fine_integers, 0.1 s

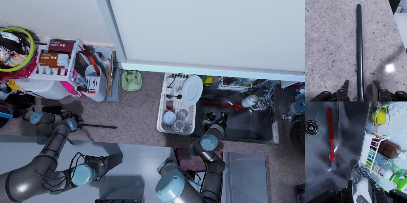R 465 -501 412, 64 -51 -57, 73 16 67, 31. L 287 469 227, 3 -50 -87, -100 -6 0, 45. Camera 231 -67 1472, 23 3 -97, 14 -99 0
46483,-50063,41187,15878,14988,1571,3115,28707,46852,22716,19898,-18783,5265,4453

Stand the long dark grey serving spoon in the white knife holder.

46493,-50070,41210,15879,14968,1559,3101,28712,46755,22492,19884,-18773,5267,3974
